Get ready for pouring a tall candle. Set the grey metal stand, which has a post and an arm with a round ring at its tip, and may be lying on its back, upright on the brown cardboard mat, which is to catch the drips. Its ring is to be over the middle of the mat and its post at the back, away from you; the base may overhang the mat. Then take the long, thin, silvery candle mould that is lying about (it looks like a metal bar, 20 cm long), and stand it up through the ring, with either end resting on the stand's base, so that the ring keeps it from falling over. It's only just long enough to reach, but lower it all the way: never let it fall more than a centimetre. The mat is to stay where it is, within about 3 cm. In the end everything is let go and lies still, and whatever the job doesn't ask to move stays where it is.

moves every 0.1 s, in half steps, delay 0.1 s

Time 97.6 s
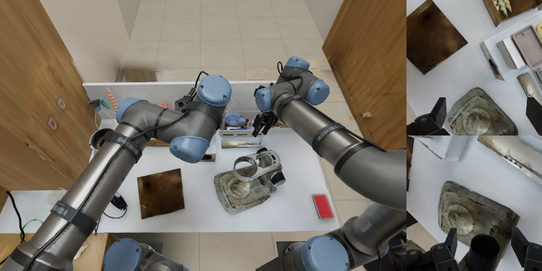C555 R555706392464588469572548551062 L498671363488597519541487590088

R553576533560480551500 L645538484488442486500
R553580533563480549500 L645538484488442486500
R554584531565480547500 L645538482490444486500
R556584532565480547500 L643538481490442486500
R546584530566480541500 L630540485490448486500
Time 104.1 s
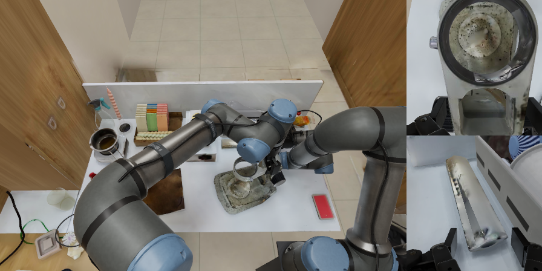C555 R565748409417550523526500597062 L552703358500600500468500595088

R498504502 L498506498
R498502502 L500506500
R498502502 L500508500
R498504502 L500508500
R498504502 L500508500
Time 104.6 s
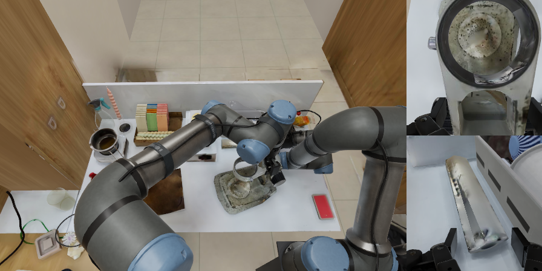C555 R564748410417550523526500597062 L552704358500600500468500595088

R498504502 L500508500
R498502502 L498508500
R498504502 L498506498
R498504502 L498504498500498502460
L500502500500498502460
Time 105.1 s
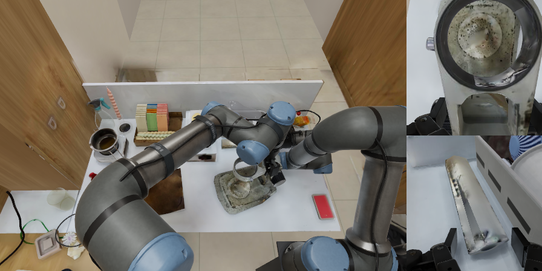C555 R564748410417550523526500597062 L552705358500600500468500595087

L500502500500500500460
L500500500500500500460
L500500500500500500460
L498500500500500500460
L500500500500500500460
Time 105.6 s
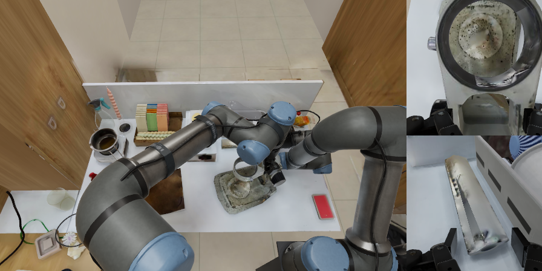C555 R564749410417550523526500597062 L552705357500600499467500594066

hold
hold
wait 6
L492476497500498500490
L487452492500494500490
L471436489502488498490
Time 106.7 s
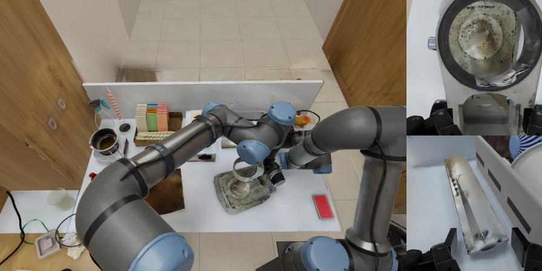C555 R564749410417550522526500597062 L550703356499600498466501594066

L461438491502482498490
L427458490502472498490
L405472488502464498490
L383484484502456498490
L379484486502454498490
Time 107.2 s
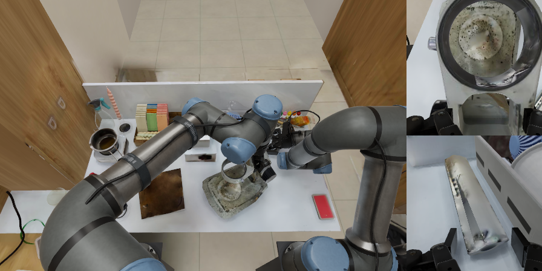C555 R564749410417550522526500597062 L534694353500600500445500584066

R499500492 L374488487500452500490
R501500482 L374488491500454500490
R500500476 L375490495500456498490
R500496476 L375492497502456498490
R500496476 L376494504502458498490
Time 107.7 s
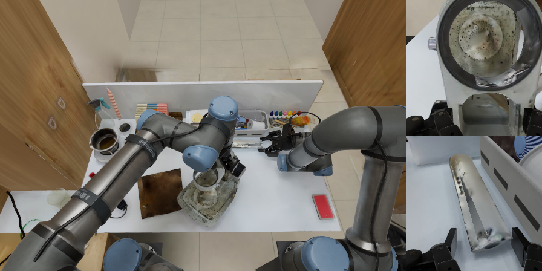C555 R564749407417550522526500597062 L504692351500600499419500559066

R500498474 L375496508502460500490
R500498476 L374498513502462500490
R500498476 L374498515502462500490
R502498486499498492500 L375500520502464498490
R505498497497496483500 L375500522502464498490
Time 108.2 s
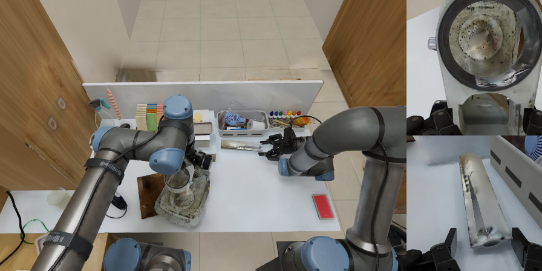C555 R564749401417551522526500597062 L475693353500600499405500531066

R505498505495496479500 L382504525500466500490
R505496505495496479500 L390506530500468500490
R505498505495494479500 L414518538500472500490
R505496505496494477500 L436526544502476500490
R505496505496494477500 L462534546502482500490
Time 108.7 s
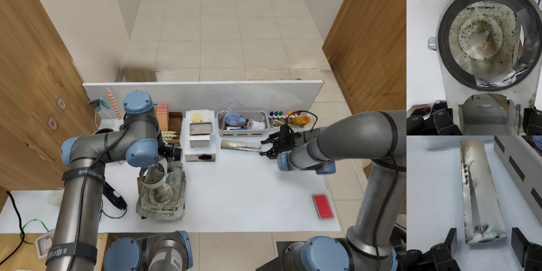C555 R565749402427566516522500598062 L453696361500600499400500507065

R505496505496494477500 L471536542502486500490
R504496503496496485500 L486532526502492500490
L494524513
L499518504
L499516504
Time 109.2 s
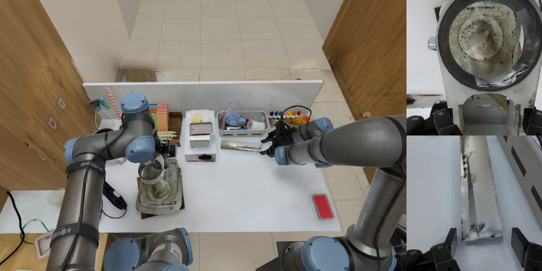C555 R566749403434574513520500598062 L449702366500600499400500500065

L500508502
hold
hold
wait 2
R500502498500494500500 L500500502
R503504496500486500500
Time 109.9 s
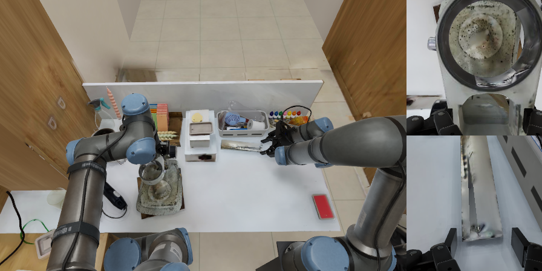C555 R566749403433574513519500598062 L449704366500600500400500500066

R502502498502488500460 L500502502500500500523
R502500500502496500460 L500500500500500500523
R502500502500500500460 L500500500500500500523
R502502500498500500460 L500500498500500500516
R502502500500500500460
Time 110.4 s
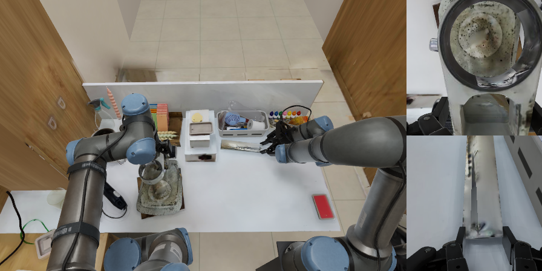C555 R566749402433573509514500599043 L449704366500600500400500500088

R500500500500500500460
R500500500500500500460
hold
hold
hold
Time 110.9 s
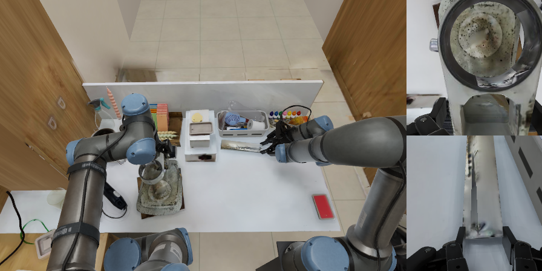C555 R566749402433573509514500599043 L449704366500600500400500500088

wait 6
R501478492501500496490 L500468500
R501454484499500492490 L500434500
R501426468497502479490 L490412509
R501416458493504470490 L481416515
R500400441491506456490 L452430533
R499390431489508445490 L430440545
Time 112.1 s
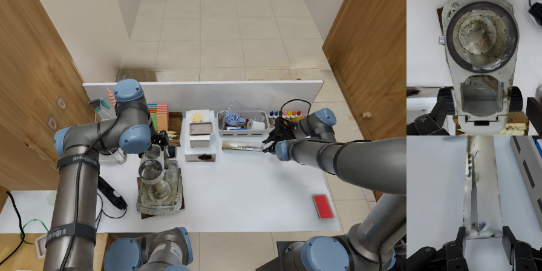C555 R566736396444583508516501599043 L447690368500600500400500500088

R498384425488510439490 L412450554
R496382428488512441490 L410450556
R485386433485516447490 L409452558
R474390437484520453490 L409452558
R457398444480528460490 L409452558
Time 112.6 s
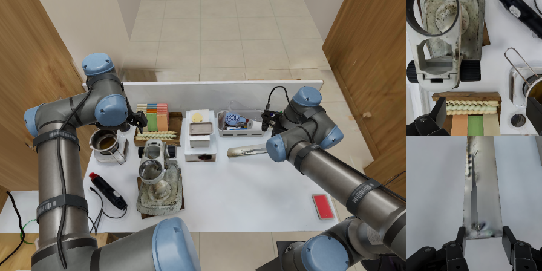C555 R565710380487599500526503596043 L427678380500600500400500500088

R446402448477532466490 L407452558
R426408455474542473490 L441470537
R416414460473548479490 L475486516
R398422465474556486490
R390426469473560489490
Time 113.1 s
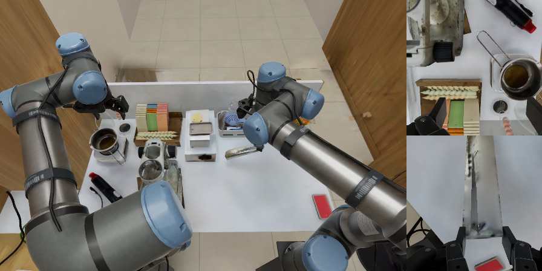C555 R549688369507598481556512582043 L414671388500600500400500500088

R383428472473564493490
R383426472471564493490
R383426470471564493490
R383426472471564493490
R383426472473564493490
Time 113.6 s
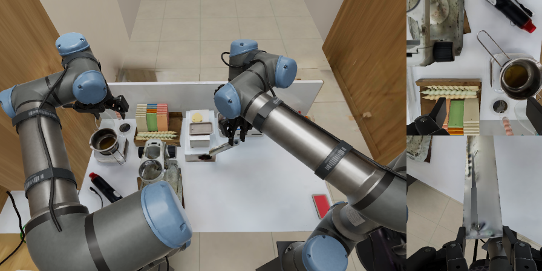C555 R523671362497591458589521540043 L414671388500600500400500500088

R381426474473564491490
R381426472473564491490
R381426474471564493490
R383426474471564493490
R380426476473564493490
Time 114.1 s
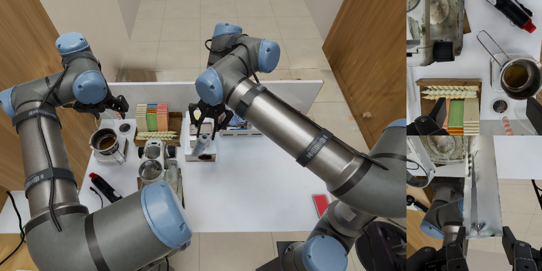C555 R496654356477580445597518486043 L414671388500600500400500500088

R381426474473564493490
R381426474473564493490
R385426475473562493490
R389432475475558494490
R406456478484544497490
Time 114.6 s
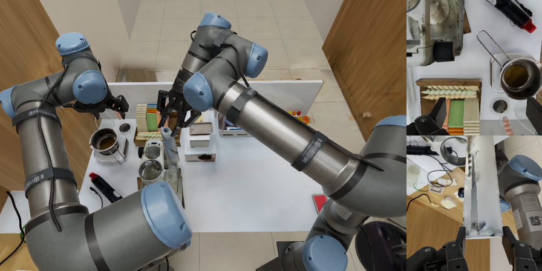C555 R468637351453570447578505437043 L414671388500600500400500500088

R420476481492534499490
R457494489498516500490
R483498495498506500490
hold
hold
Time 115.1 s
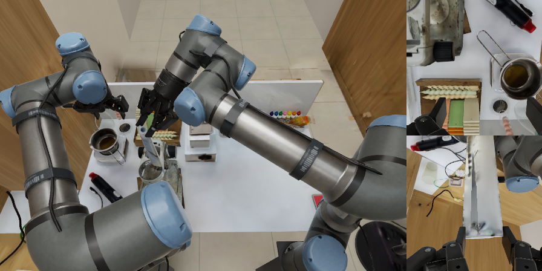C555 R455633348444568453564500424043 L414671388500600500400500500088

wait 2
R482518501
R463538502
R455554501
R462556500
R478560498
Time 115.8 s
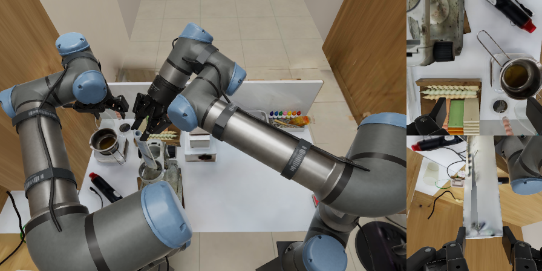C555 R450640348444568453564500424043 L414671388500600500400500500088

R490566498
R500578500
R498586498
R498598498
R497604495
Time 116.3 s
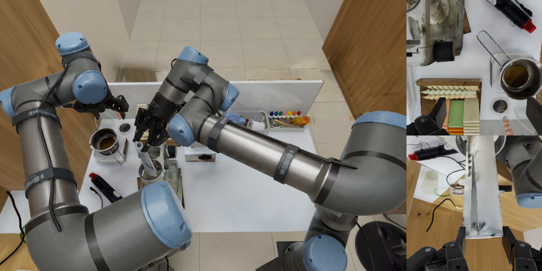C555 R447658348444568453564500424043 L414671388500600500400500500088

R497608495
R497608495
R496602497
R496596497
R498578498
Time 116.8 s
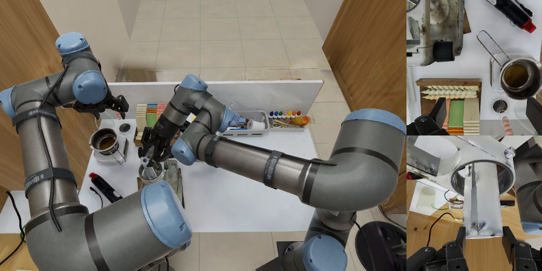C555 R447680348444568453564500424043 L414671388500600500400500500088

R500564498
R502536498
R500516498
hold
hold
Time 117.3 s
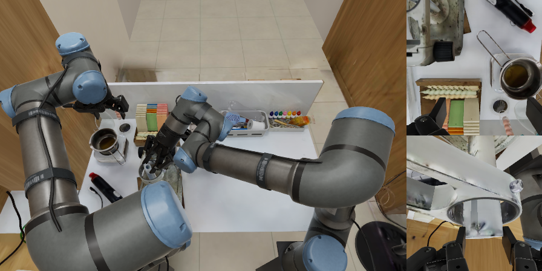C555 R447690347444568453565500424043 L414671388500600500400500500088

hold
R500504500
R500504500
R500506500
R500508500
R500508500
R498508500
R500506500
R500508500
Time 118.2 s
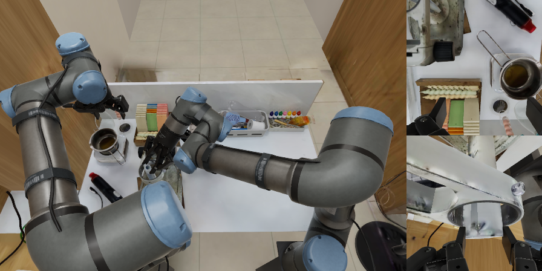C555 R446691348444568453565500424043 L414671388500600500400500500088

R500508500
R500508500
R500508500
R500508500
R500508500
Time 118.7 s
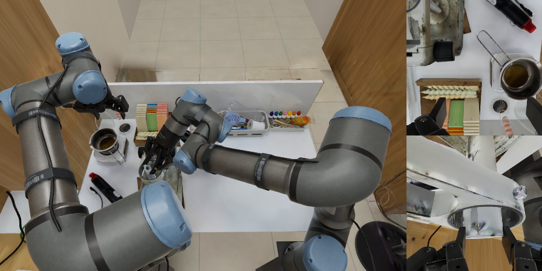C555 R446692348444568453565500424043 L414671388500600500400500500088

R502506498
R502506498
R500506500
R500506500
R500508500
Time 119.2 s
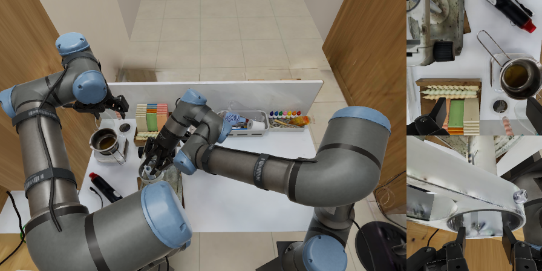C555 R446693348444568453565500424043 L414671388500600500400500500088

R500508500
R500506500
R502506498
R502506498
R500506500
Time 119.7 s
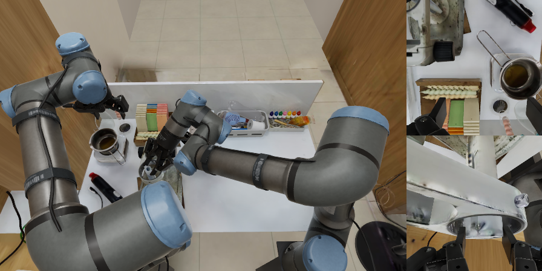C555 R446694348444568453565500424043 L414671388500600500400500500088

hold
hold
hold
hold
R500498500500500500514
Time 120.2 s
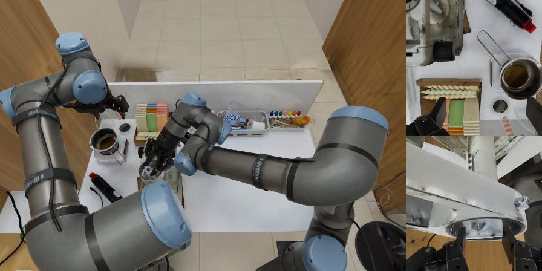C555 R446695348444568453565500424043 L414671388500600500400500500088

R500496500500500500507
R500496500500500500507
R500494500500500500505
R502496498
R502496498
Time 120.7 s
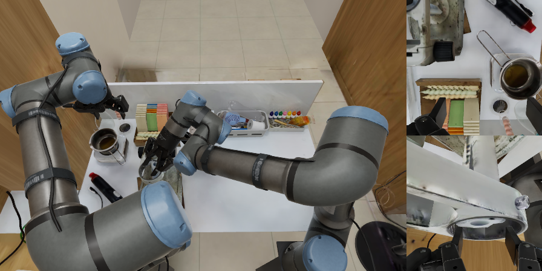C555 R446695348444568453565500424049 L414671388500600500400500500088

hold
hold
R500484500
R500470500
R507446507500500500505
R516434513500500500505
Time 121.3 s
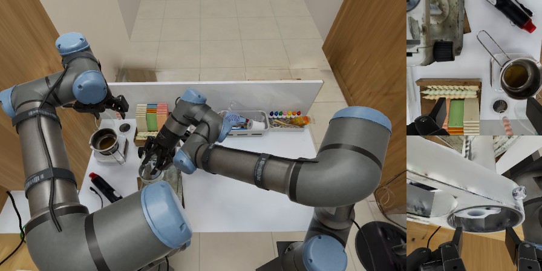C555 R446691348444568453565500424049 L414671388500600500400500500088

R530414525500502500515
R537402533500502500511
R542392537500500500520
R542394537502500500511
R527432523502500502510
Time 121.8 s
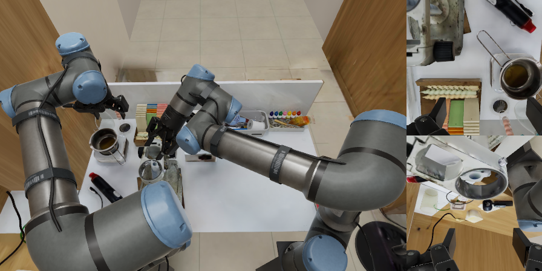C555 R454671354444568453564499423069 L414671388500600500400500500088

R512470510
hold
hold
hold
hold
